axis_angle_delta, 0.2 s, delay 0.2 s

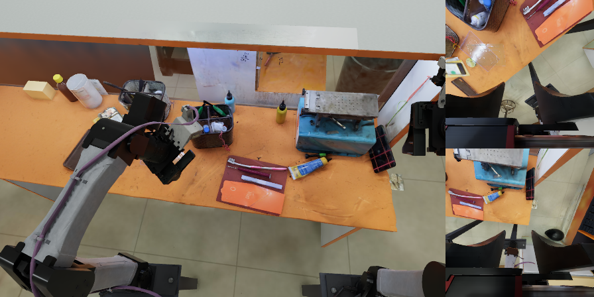R 280 -358 319, 47 0 -88, 2 -100 1, 62. L 269 216 213, 27 -24 -93, -73 -68 -4, 70. Camera -2 4 854, 45 10 -89, 6 -99 -8

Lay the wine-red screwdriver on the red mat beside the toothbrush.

right position: 0.0 0.0 0.0; rotation: 0.14 -0.88 0.46 0.1; gripper: 6.1
left position: 0.0 0.4 0.3; rotation: 0.31 -0.06 0.95 1.6; gripper: 7.0
